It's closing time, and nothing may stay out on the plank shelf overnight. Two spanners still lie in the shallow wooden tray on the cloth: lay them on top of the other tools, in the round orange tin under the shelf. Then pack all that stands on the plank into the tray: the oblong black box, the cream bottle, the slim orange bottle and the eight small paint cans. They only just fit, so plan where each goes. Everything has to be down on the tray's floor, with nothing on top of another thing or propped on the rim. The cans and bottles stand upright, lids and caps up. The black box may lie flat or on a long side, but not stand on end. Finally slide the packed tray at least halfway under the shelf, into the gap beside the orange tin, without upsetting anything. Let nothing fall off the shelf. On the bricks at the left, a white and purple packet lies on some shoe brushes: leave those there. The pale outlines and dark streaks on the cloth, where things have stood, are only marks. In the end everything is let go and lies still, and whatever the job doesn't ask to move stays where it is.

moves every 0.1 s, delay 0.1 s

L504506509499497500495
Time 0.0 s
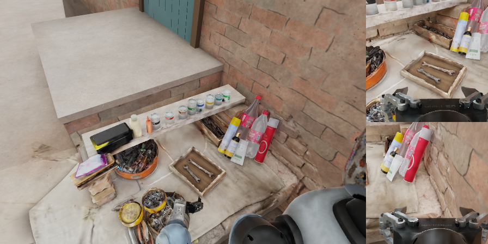C544 R670715375473559576595500533104e669677229 L506715365517557581598500479104e527680221

L508511517498494500495
L518518533497489498486e496523521
L523525545496485498489e438504524
L531527550496485498483
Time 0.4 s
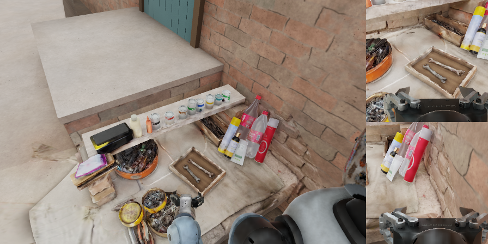C544 R670715375473559576595500533104e669677229 L508721374506560580600499493094e524685227

L530537548492483499488e410513565
L533545551490481499483e439534587
L534549555489480499488e473550601
L535548558489479500483e509557606
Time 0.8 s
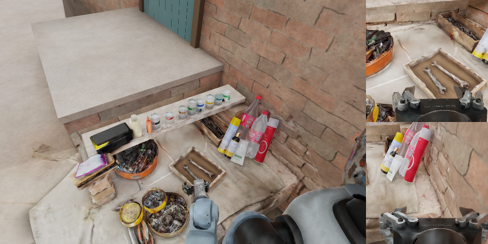C544 R670715375473559576595500533104e669677229 L516730390492564577599496514075e505691245

L535543561491480500488e539554601
L536535560494483499483e554542589
L530532554495484498488
L521527542495486498486
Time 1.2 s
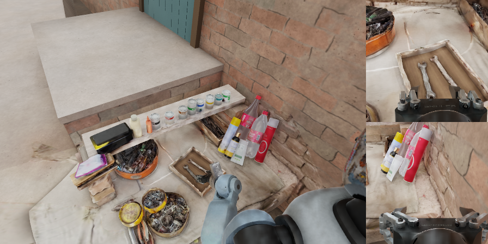C544 R670715375473559576595500533104e669677229 L527746411472572564591499541056e517709279

L517522534496489499492e524503553
L509515522497493500493e502498539
L506509515498496501500
L500504507
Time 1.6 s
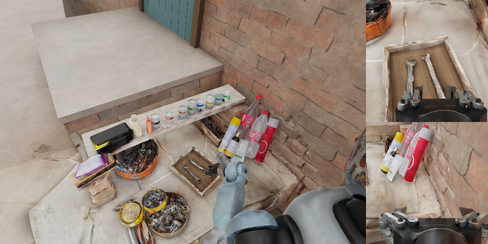C544 R670715375473559576595500533104e669677229 L534754422466575556585499553045e527712297

L501501503e497499506
Le494499503
hold
hold
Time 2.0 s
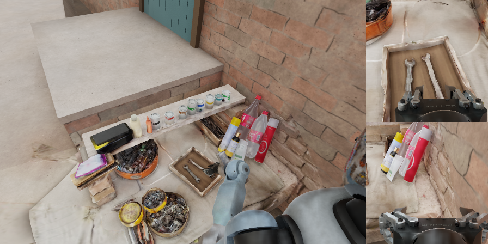C544 R670715375473559576595500533104e669677229 L534755424464576555584500554043e527711301

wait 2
L499505503500496500500
L498510506501492501500
L498518512502486502500e511497525
L496525515502481502500e516494534
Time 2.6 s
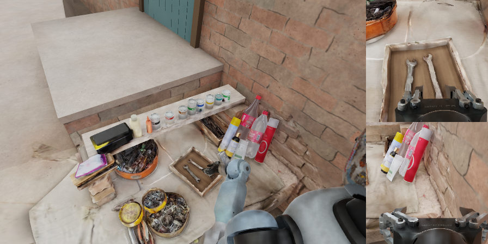C544 R670715375473559576595500533104e669677229 L533756425461575554581500559043e529711302

L495525515500486502500
L494522512499491501500
L492516509500496501500
L494511507e491496511
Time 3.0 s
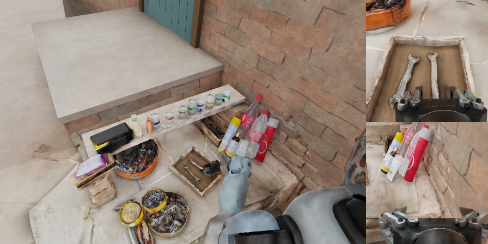C544 R670715375473559576595500533104e669677229 L530766431448573545566500575043e534709314

L496507504e487496508
L496503503
L500502501500500500460
L500501500500500500460
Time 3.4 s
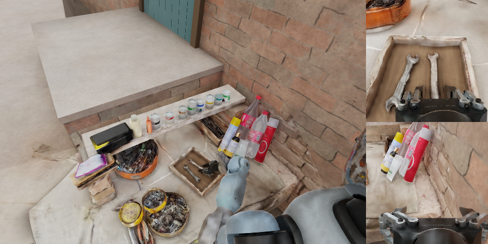C544 R670715375473559576595500533104e669677229 L529768433448572545566500575038e532708317

L501501500500500500467
L501501500500500500487
L500501500500500500488
L500501500500500500488
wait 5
L498493499500501500490
L496485499
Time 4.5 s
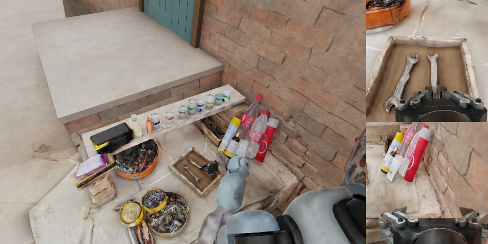C544 R670715375473559576595500533104e669677229 L529768433448572545566501575012e531708316

L487469499502503501490
L481457500503504501490e475499491
L466453498504505502490
L459452499505507502490
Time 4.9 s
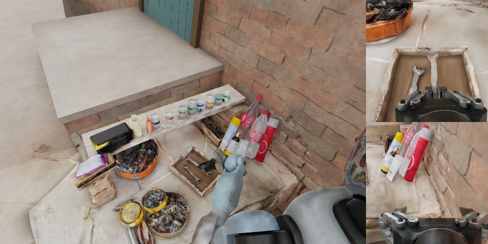C544 R670715375473559576595500533104e669677229 L523758432450572548570501572012e524708313

L449455497505507503490
L447456497505506503490
L443462496504506503490e459488475
L442467495504507503490e456484473
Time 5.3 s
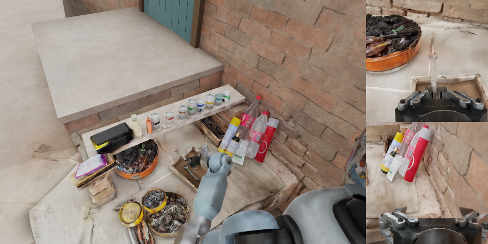C544 R670715375473559576595500533104e669677229 L506744431452568556576500565012e509705306

L438476493504505502490
L436480493503504502490
L435486493502503502490
L434488493502503503490e456465478
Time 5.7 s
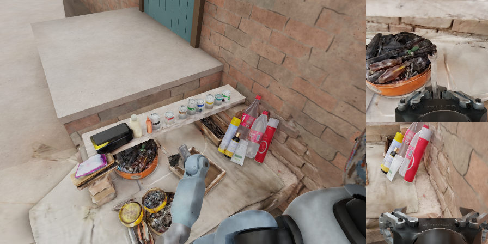C544 R670715375473559576595500533104e669677229 L479735429456564563582499558012e489696295

L432494492502503503490e457462479
L430496492502503503490
L441499492
L451500493500501502490
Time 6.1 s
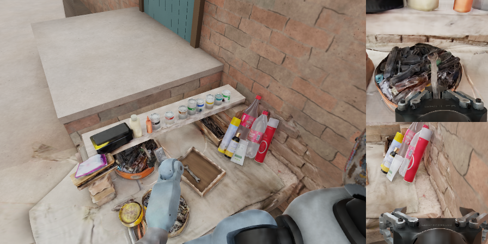C544 R670715375473559576595500533104e669677229 L454733427458561567585500553012e475683287

L469499497
L478498497
L491496500e492490499
L496496500e494491499
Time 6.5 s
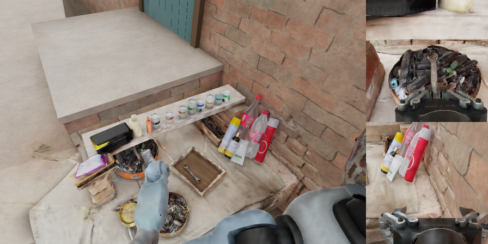C544 R670715375473559576595500533104e669677229 L443734425459561567585500552012e471678285

L499496501
L500495502
L499495502
L499495502
L500496502
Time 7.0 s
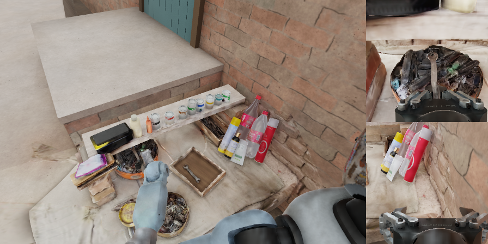C544 R670715375473559576595500533104e669677229 L442734425458561567585501552012e469676285

L500497501
L500497501
hold
hold
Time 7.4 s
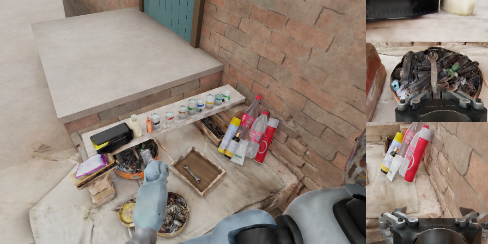C544 R670715375473559576595500533104e669677229 L442734425458561567585501552012e469676285

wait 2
L496502506
L491505511
L484510521
L478514527
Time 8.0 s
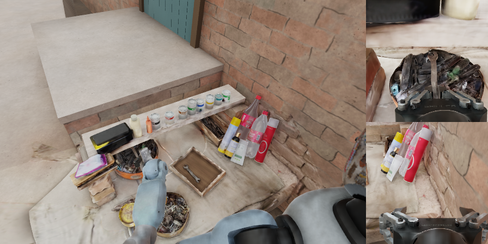C544 R670715375473559576595500533104e669677229 L439734429458560568585501552012e470677288

L477515527
L478516523
L485518517
L488517513
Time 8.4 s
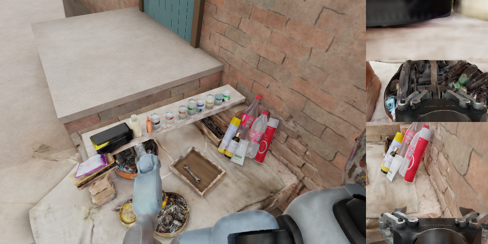C544 R670715375473559576595500533104e669677229 L432738438458560568585501552012e472679298

L492515508e501499512
L495513505e500498508
L497509503
L498507501
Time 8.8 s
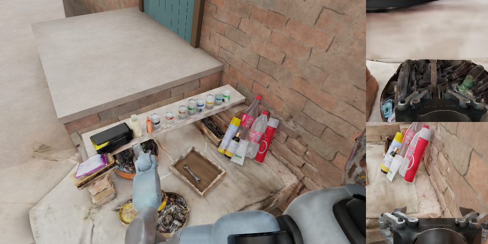C544 R670715375473559576595500533104e669677229 L428743443458560568585501552012e473679304

L501506500
L502505499
L502505499
L503505499
L502505499
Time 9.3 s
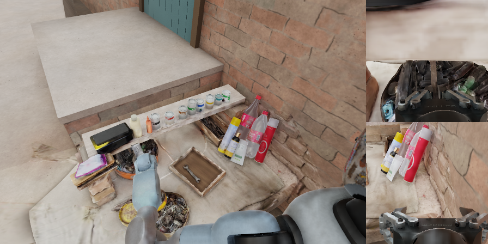C544 R670715375473559576595500533104e669677229 L428743443458560568585501553012e473679305

L502503499
hold
hold
hold
L500501500501500500522
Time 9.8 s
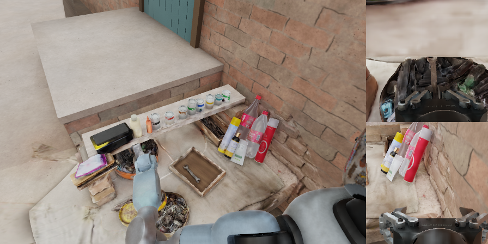C544 R670715375473559576595500533104e669677229 L428744443458561568585501552012e474679305

L500501500501500500522
L500500500500500500519
L499499500500500500506
hold
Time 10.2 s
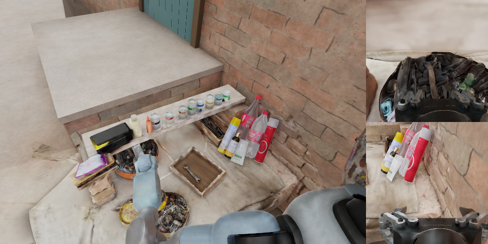C544 R670715375473559576595500533104e669677229 L428745443458561568585500552032e474679304

L499498501
hold
L501493498
L502488494
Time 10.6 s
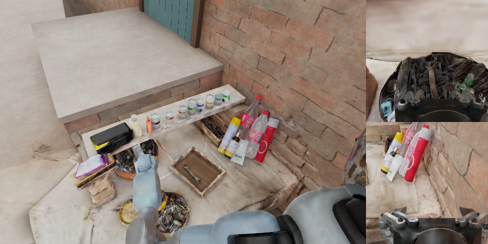C544 R670715375473559576595500533104e669677229 L428744443458560568585500552033e473679303

L511479480
L520474468
L538476464
L551482465499502499500
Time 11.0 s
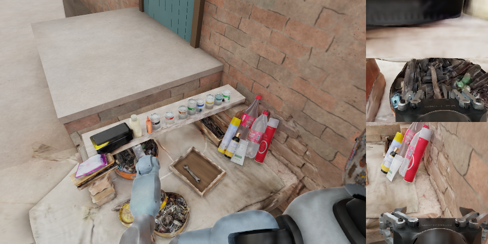C544 R670715375473559576595500533104e669677229 L432736434457560567584500554033e470676295

L566494475497502497500
L570499485496502497500
L576506491496502496500
L576510491495501496500
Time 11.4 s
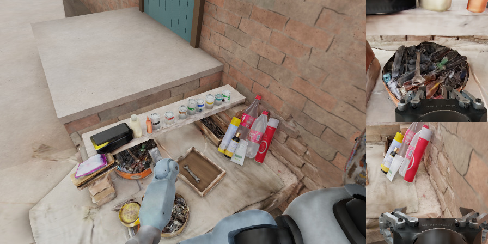C544 R670715375473559576595500533104e669677229 L456733424459564564585501553033e471678287

L575514493496501496500
L573515495497502497500e520522513
L571521493496502497505e522522514
L570523493496501497505
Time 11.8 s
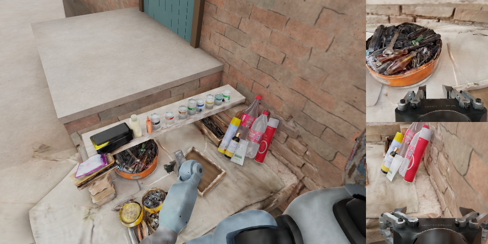C544 R670715375473559576595500533104e669677229 L484740420462570560585501553034e480688290

L569525493497501497506
L569527493497501497500
L557525493497501498500
L546522495497501498500
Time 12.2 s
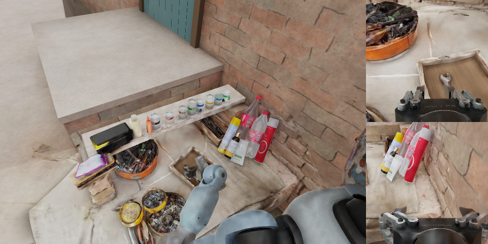C544 R670715375473559576595500533104e669677229 L507749417464573558585500553039e490697295

L527514496
L518509498
L507504499e510506499
L503502499e507504498
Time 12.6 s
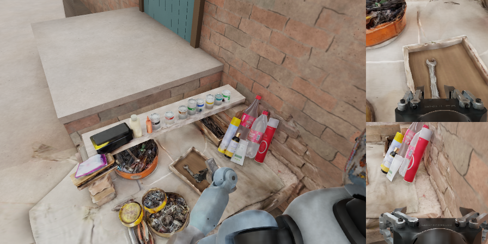C544 R670715375473559576595500533104e669677229 L520755415466575556585500552040e498702297

L500502498
L501501499
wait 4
L498506502500498500500
L496510504501497501500
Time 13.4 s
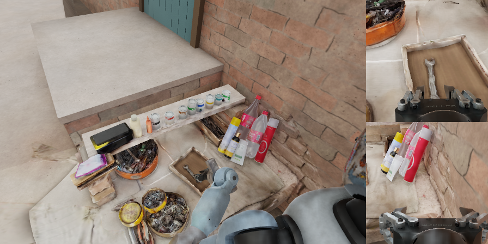C544 R670715375473559576595500533104e669677229 L521755415466575556585500552040e500703297

L493518509502496502500
L492523513503495502500
L492523513501496501500e517508506
L492520512500497501500e516507505
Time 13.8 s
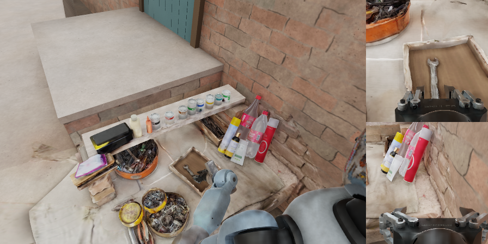C544 R670715375473559576595500533104e669677229 L518762419461573556582500557040e503704298

L492514509
L493511507
L496505507
L498502505
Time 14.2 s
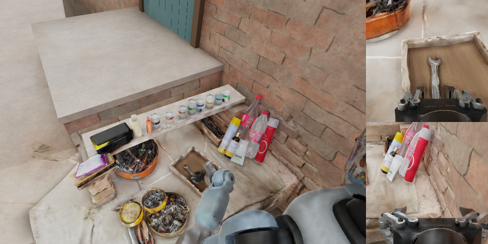C544 R670715375473559576595500533104e669677229 L516768422459573555581501559040e507706300

L499501502501500499460
L500501501500500499460
L499501500500500500471
L499500500500500500484
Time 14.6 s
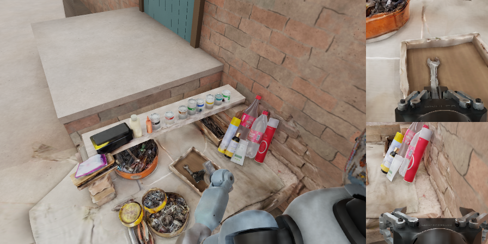C544 R670715375473559576595500533104e669677229 L516768423460573556581500559016e507706300

L499500500500500500484
L499500500500500500484
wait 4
L498492500
L496484499501501501490
L488468501
L482457501502501501490
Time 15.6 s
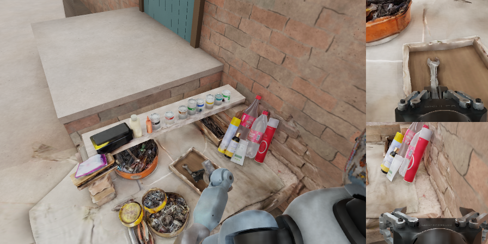C544 R670715375473559576595500533104e669677229 L514765422459573556581501558016e505705300

L470448506505501502490e484493491
L464448508506502503490e480490490
L455453509506502503490
L451456510505503503490
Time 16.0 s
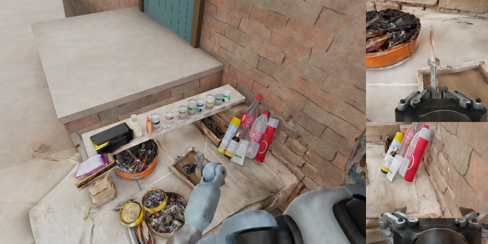C544 R670715375473559576595500533104e669677229 L504749424459569559582501557016e498702297

L445466510504502503490
L442474511504502503490
L438486510504501502490
L434493510503500502490e469471494
